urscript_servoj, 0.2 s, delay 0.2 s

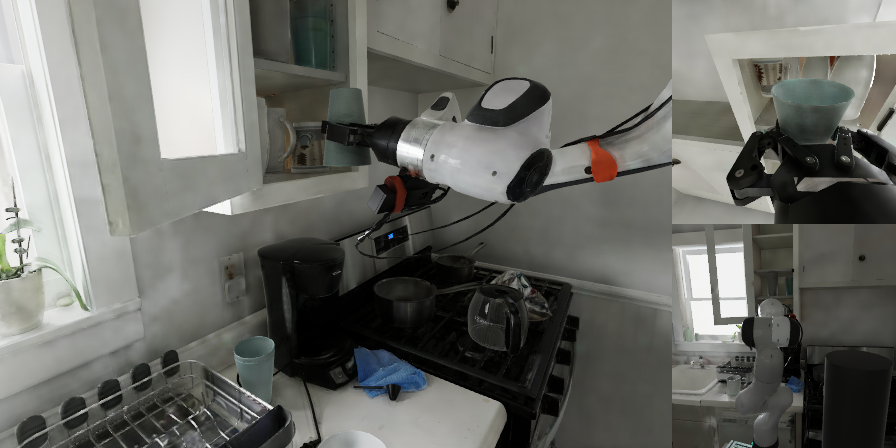R joints 32 -29 -10 -125 -133 148 128, 582 163 604, 98 -2 21, 2 100 1, 74. Camera 86 621 579, 73 -65 -22, -67 -74 -3
servoj([0.5648, -0.4983, -0.1713, -2.1762, -2.3235, 2.5857, 2.2288])
rq_move(40)

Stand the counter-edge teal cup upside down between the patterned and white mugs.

servoj([0.5780, -0.4889, -0.1727, -2.1605, -2.3301, 2.5903, 2.2272])
rq_move(156)
